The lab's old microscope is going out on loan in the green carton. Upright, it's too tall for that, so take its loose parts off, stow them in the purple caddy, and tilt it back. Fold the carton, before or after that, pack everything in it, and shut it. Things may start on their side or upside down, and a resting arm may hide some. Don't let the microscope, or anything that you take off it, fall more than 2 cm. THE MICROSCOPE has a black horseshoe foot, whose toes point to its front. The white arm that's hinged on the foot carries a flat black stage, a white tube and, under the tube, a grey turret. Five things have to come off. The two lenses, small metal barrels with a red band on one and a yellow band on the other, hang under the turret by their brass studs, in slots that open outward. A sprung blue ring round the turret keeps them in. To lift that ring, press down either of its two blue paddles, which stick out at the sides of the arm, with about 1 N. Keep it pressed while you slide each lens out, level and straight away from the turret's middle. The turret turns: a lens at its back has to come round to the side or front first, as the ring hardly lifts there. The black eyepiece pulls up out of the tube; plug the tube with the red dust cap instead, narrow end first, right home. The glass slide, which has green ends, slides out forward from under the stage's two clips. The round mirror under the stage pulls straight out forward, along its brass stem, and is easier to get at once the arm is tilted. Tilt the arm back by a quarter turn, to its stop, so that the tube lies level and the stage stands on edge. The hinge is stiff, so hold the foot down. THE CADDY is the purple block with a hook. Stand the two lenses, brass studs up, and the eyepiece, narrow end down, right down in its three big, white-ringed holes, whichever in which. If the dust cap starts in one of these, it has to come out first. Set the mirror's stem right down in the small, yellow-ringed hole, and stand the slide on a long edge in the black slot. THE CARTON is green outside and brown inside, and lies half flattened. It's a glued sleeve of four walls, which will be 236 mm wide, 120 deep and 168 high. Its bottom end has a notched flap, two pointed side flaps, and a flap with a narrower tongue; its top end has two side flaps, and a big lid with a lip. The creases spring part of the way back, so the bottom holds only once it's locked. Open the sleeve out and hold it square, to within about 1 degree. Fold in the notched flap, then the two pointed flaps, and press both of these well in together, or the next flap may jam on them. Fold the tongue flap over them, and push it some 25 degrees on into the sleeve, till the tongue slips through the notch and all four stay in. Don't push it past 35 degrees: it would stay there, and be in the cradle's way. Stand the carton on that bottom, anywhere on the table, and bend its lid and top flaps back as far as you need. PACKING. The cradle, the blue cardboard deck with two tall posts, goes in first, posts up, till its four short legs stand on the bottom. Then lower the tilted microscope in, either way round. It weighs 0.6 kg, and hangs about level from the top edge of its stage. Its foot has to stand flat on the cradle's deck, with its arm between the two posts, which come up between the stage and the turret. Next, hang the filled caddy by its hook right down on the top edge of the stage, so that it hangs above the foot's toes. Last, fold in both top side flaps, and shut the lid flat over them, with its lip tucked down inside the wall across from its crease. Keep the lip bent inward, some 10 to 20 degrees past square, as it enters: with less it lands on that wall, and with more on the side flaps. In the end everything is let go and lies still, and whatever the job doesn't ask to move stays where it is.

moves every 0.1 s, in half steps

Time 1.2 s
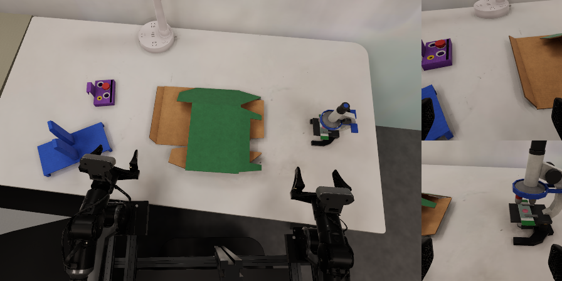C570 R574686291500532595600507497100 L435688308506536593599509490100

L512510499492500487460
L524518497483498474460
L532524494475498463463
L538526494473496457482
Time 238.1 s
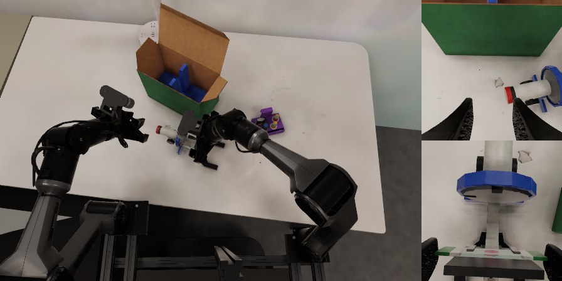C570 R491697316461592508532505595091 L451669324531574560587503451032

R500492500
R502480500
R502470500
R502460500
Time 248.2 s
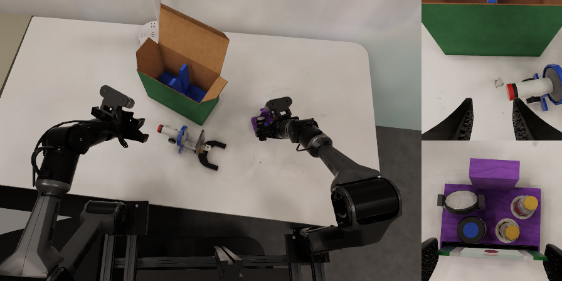C570 R552709334486592538597506522091 L451669324531574560587503451032

R500512500
R498516500
R500520498
R500522498
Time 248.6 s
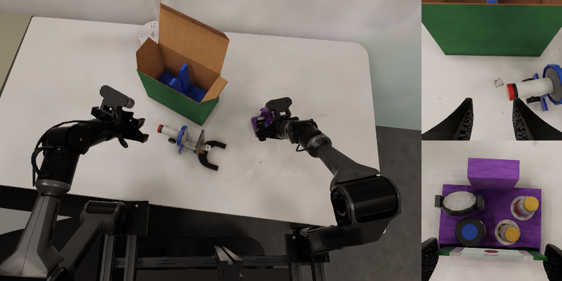C570 R552711334486591538597506522091 L451669324531574560587503451032

R500520498
R500518498
R500512498
R500510498
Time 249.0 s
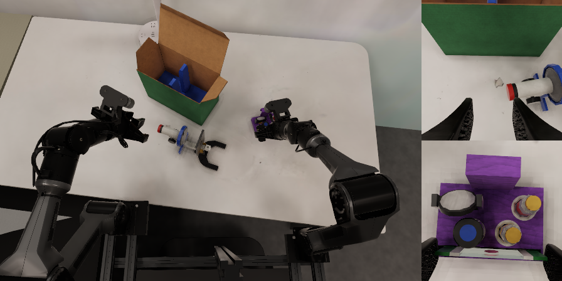C570 R552712334486591538597506522091 L451669324531574560587503451032

R500508498
R500508498
R500508498
R500508498
R500506498
R500504498
hold
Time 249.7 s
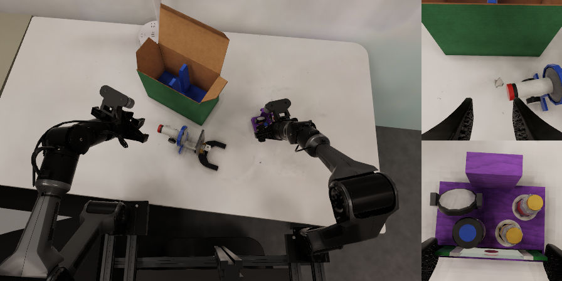C570 R552713334486592538597506522091 L451669324531574560587503451032

hold
R500502498500500500514 L522520499488496501500
R500502498500500500510 L544542497476490503500
R500502498500500500508 L540540497478488503500
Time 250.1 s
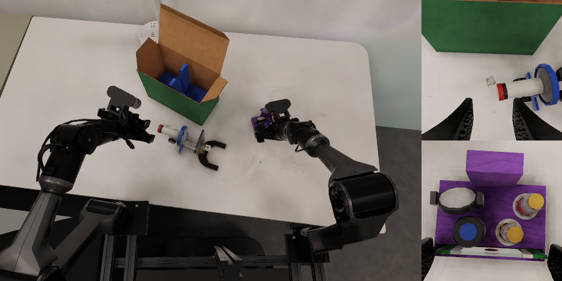C570 R552713334486592538597506522098 L455672323530578556588500453032

R502478496 L542542499483486506500
R501454494 L555542502485486508500
R503440490 L563540501487484510500
R507428493502502500500 L567534502495484509500
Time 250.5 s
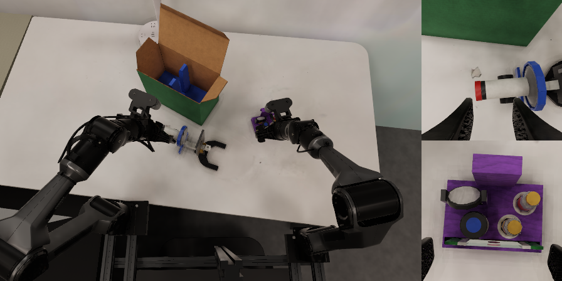C570 R552708332486592537597506522099 L465678323523584550591499459032

R514424496506504497500 L572528499503486508500
R516428498508504497500 L570524500507488507500
R531436506516508498460 L574516497510490503500
R544444515522512497460 L578512493512492501500
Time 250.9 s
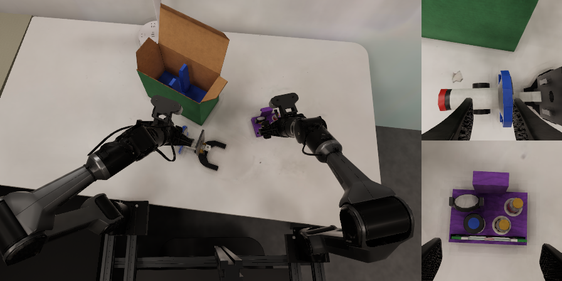C570 R554698332487590542598505521074 L477682321517583553594503465032

R550452518526516497460 L575508491514494498500
R552458518530516498460 L577506487515496494500
R553458520532516498460 L578504481515498492500
R550460518532514498466 L576504479515500492500
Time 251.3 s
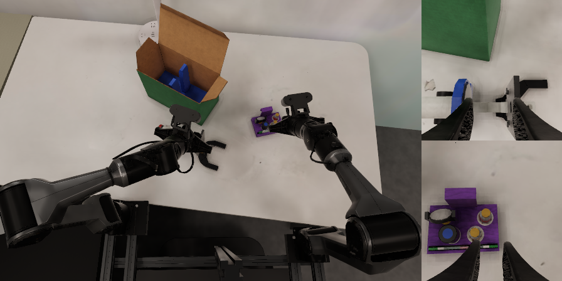C570 R561694335491583555599501513009 L490683318519578560594503467032

R552452518538516500482 L549502488512500497500
R558446515544516501500 L522500499508500499500
R556438512549514502500 L506500503
R551432506551512502500 L502502504
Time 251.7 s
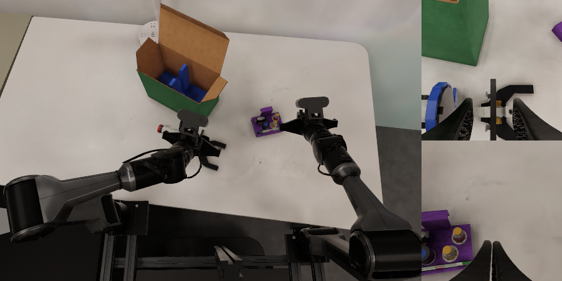C570 R568689336496571570600500506000 L495683317520576562595502467032

R544428499551508502500
R538426494553506502500 L500502504
R526428485549502504500 L502502502
R518434482545500505500
